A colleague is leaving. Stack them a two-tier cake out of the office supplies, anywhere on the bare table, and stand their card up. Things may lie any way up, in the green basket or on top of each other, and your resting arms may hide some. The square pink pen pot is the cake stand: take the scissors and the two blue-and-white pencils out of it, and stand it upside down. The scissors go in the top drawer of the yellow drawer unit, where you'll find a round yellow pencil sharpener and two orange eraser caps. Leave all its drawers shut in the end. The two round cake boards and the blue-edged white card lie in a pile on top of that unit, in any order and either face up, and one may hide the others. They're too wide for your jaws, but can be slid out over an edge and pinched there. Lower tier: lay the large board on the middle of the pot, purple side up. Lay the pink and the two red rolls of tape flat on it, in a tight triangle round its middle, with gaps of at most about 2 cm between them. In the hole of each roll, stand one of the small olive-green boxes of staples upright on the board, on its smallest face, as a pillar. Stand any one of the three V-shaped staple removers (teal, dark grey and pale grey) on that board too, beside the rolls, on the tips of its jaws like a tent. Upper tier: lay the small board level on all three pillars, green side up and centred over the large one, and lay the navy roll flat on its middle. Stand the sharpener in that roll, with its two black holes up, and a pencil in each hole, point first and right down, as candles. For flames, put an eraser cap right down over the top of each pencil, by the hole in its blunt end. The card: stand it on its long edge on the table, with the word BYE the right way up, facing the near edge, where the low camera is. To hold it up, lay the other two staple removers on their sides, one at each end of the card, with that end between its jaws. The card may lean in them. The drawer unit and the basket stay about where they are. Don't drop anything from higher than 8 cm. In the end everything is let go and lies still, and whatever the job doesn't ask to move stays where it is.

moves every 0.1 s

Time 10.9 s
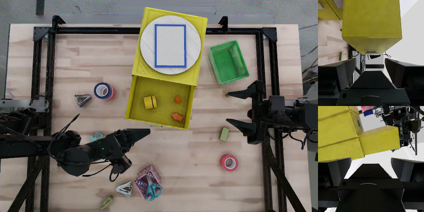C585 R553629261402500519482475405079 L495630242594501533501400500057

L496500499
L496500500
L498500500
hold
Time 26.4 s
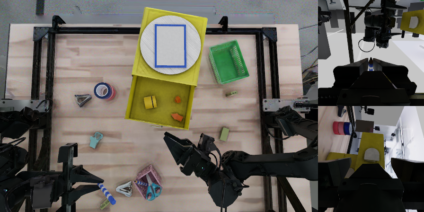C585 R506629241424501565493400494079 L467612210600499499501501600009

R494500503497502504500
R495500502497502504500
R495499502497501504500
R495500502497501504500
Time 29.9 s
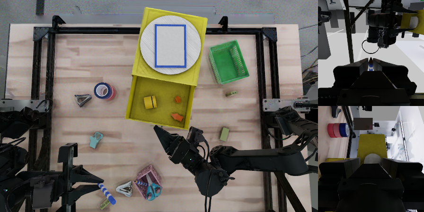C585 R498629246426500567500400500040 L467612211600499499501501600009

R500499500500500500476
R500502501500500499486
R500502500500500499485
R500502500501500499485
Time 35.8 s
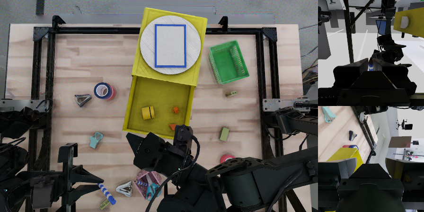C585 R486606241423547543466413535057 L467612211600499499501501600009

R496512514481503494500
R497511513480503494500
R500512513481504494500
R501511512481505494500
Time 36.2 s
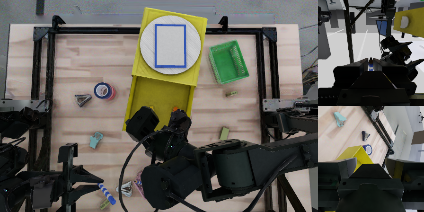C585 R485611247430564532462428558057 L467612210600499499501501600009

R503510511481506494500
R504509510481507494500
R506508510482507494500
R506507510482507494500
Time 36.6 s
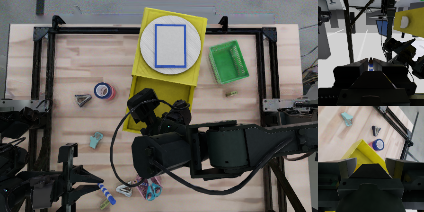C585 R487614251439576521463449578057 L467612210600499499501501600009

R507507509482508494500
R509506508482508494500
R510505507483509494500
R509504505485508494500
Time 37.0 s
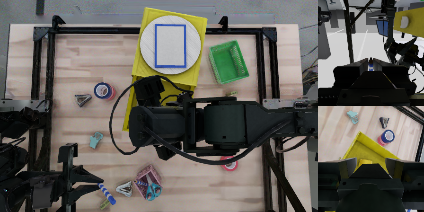C585 R491616254448585509471472591057 L467612211600499499501501600009

R506503503490505496500
R505501502491505497500
R505501502492505497500
R505502503492505497500
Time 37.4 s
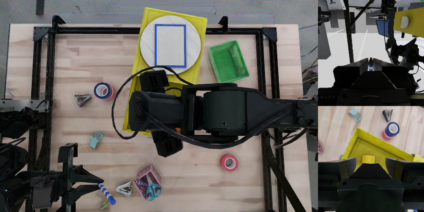C585 R493616255453588503477485596057 L467612211600499499501501600009

R505501503493504497500
R503501501495502498500
R503500501495503498500
R504501502494504498500
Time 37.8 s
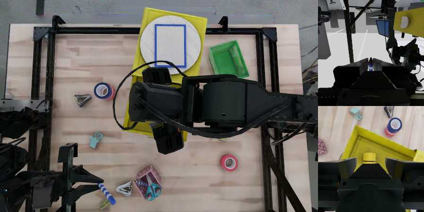C585 R495616256455589498481492598057 L467612210600499499501501600009

R503501502495503498500
R501501500497501499500
hold
hold
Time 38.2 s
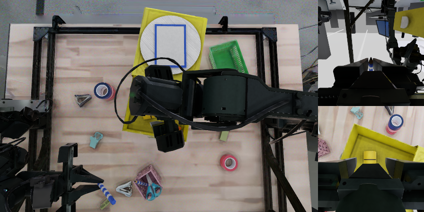C585 R495616257457590496483496598057 L467612210600499499501501600009

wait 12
R500507501500500499493
R498514500500500498493
R499519500500500496495
R499518500500500495500
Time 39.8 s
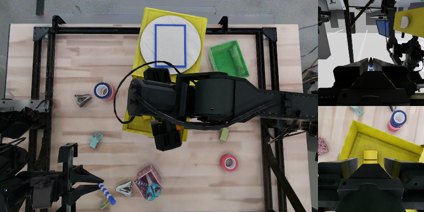C585 R495622256460591496483497598051 L467612210600499499501501600009

R499517500500500494500
R500516500500500494500
R500513501500500495500
R500512501500500496500
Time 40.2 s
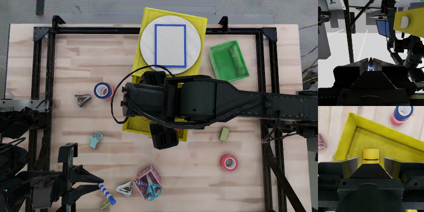C585 R495627256467594496482498598050 L467612210600499499501501600009

R500511500
R500512500500500498500
R500510500500500498500
R500507500500500498500
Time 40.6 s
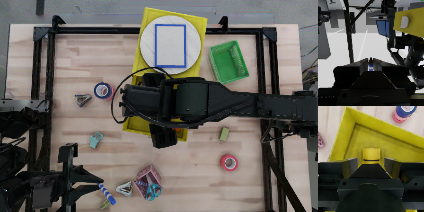C585 R495631256469595495482499598050 L467612210600499499501501600009

R500508500
R500507500500500498500
R500508500
R500506501500500498500
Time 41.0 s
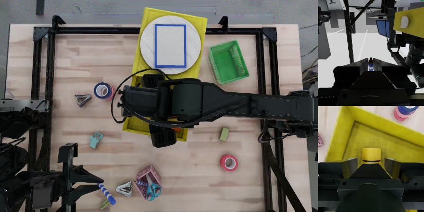C585 R495634256471596495482500598050 L467612211600499499501501600009

R500505500
hold
R500500501500500500467
R500500501500500500467
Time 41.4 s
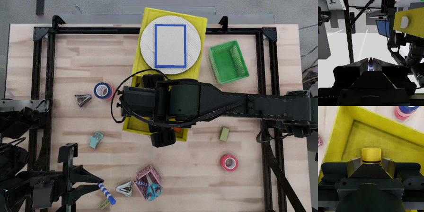C585 R495635256472596495482500598037 L467612211600499499501501600009

R500500500500500500479
R500500500500500500484
R500500500500500500484
R500500500500500500484
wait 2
R501492500501500502490
R500482500501500504490
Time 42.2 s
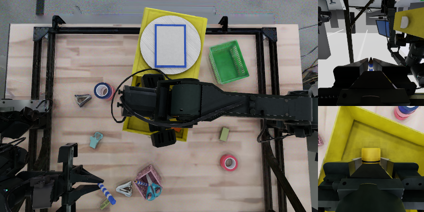C585 R495633256471596495482499598035 L467612211600499499501501600009

R500475500500500506490
R500474501500500507490
R500475500500500508490
R500475500501500509490
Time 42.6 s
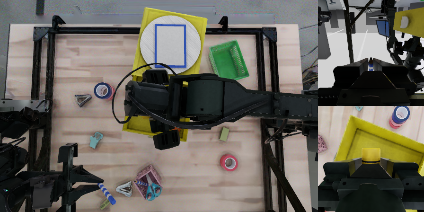C585 R495623256461592496482497598035 L467612211600499499501501600009

R500476500501500507490
R500479500500500504490
R500488500
R500496500
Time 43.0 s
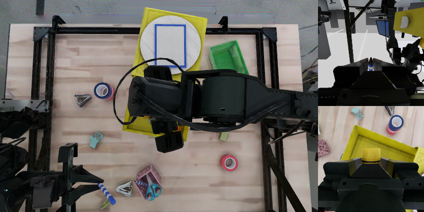C585 R495616256456590496483496598035 L467612211600499499501501600009

hold
hold
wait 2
R500500500501499501490
R499500498503497502490
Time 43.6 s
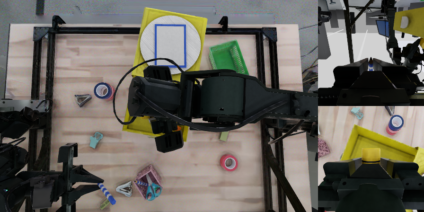C585 R495616256456590496482495598035 L467612211600499499501501600009

R497500494505493503490
R495499490508490504490
R494499486511486506490
R494498484513484508490
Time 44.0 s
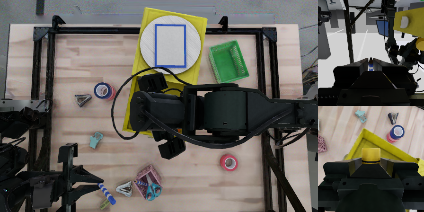C585 R493616252450587499467483593035 L467612211600499499501501600009

R493498482515482509490
R494497479518480509490
R496497476520478509490
R497497475521478510490
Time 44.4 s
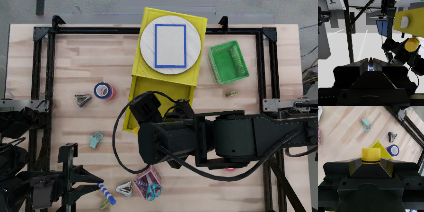C585 R491615243439579502446457573035 L467612211600499499501501600009

R499497473522477512490
R501497472524477512490
R504497472525478512490
R507497472525479512490
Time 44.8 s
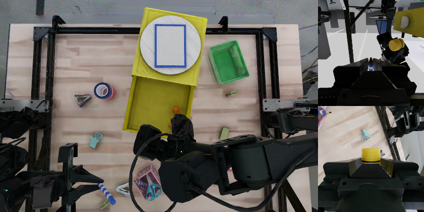C585 R491614232426567503438429535035 L467612211600499499501501600009

R510497473525480513490
R512496473525482513490
R515497474525483513490
R517497477524485513490
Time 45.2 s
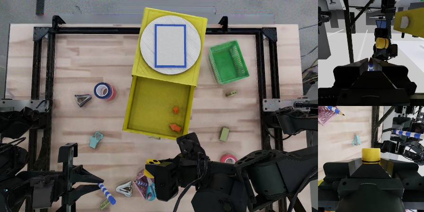C585 R497613222414551501449414492035 L467612211600499499501501600009

R519498480523486512490
R520498482523488511490
R520499484521490511490
R520500487519492510490
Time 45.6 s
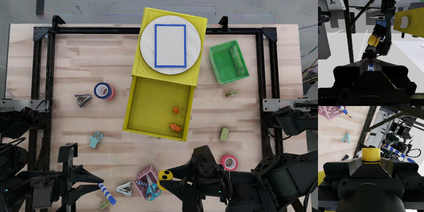C585 R504612215407536498468415459035 L467612211600499499501501600009

R519500490516493509490
R518500492515494508490
R515500494512496507490
R513500495510497506490
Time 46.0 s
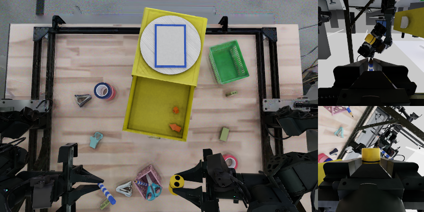C585 R511611212404526496481421441035 L467612211600499499501501600009

R509500497507498504490
R506501498504499502490
R502500500
hold
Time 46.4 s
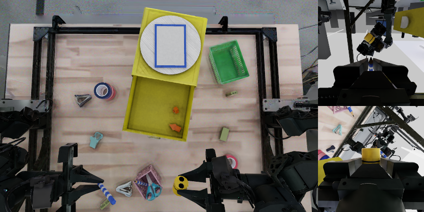C585 R513612211403524496484424437035 L467612211600499499501501600009

hold
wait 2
R500503499502499500490
R500514497507498500490
R500527495513497500490
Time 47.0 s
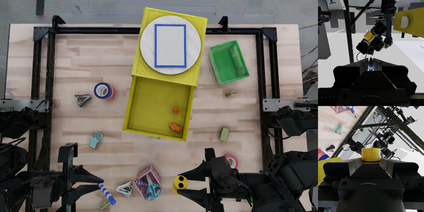C585 R513615210403524495486428432035 L467612211600499499501501600009

R502541494519495499490
R505549495523494499490
R510554497526493499490
R515555498528492500490
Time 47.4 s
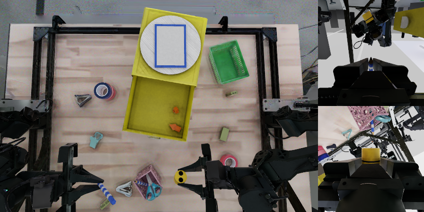C585 R516634209404526493493453412035 L467612211600499499501501600009

R519553502529492500490
R522547506528493500490
R523540508525493500490
R521531508521494500490
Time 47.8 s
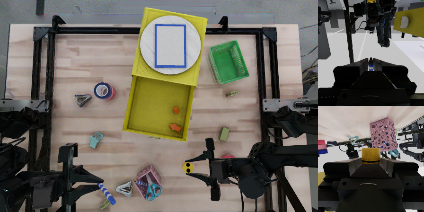C585 R525651211404528492505488401035 L467612211600499499501501600009

R517522507516495500490
R510513505510497500490
R505505501504499500490
hold
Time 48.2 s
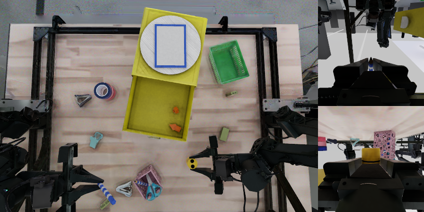C585 R529656213404528492509500400035 L467612211600499499501501600009

hold
hold
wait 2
R499501500501499500490
R498502499501498499490
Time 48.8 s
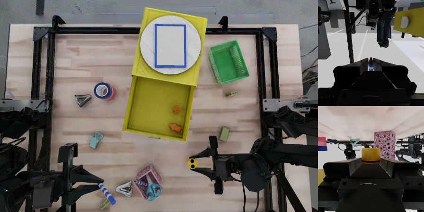C585 R529656213405528492509500400035 L467612211600499499501501600009

R496504497502495498490
R494506495503493497490
R493508494504490496490
R493510493504488495490
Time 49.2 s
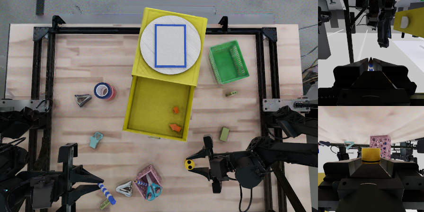C585 R527659211407534483519503402035 L467612211600499499501501600009

R493511493505486495490
R493511492505485495490
R494512492504483495490
R495511493503482495490
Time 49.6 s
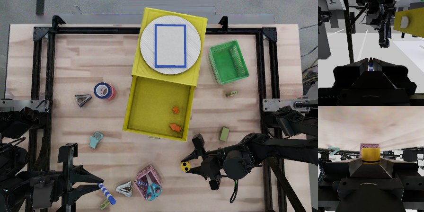C585 R524663208416542465540506409035 L467612211600499499501501600009

R497510494502481496490
R498508495501481497490
R500507497500481498490
R502504498499480499490
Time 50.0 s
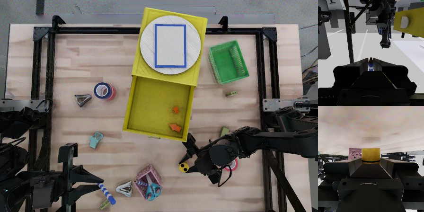C585 R524666206430545445563503422035 L467612211600499499501501600009

R503502500498481500490
R504499501497482500490
R506497503496483501490
R506495505495483502490
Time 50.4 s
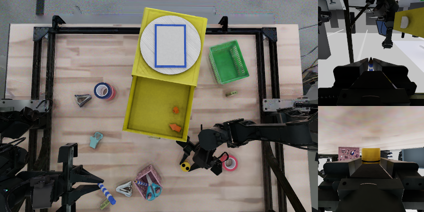C585 R526666207446541427580499440035 L467612211600499499501501600009

R506494506494485503490
R506493506494487504490
R507492505494489504490
R506492506495491503490
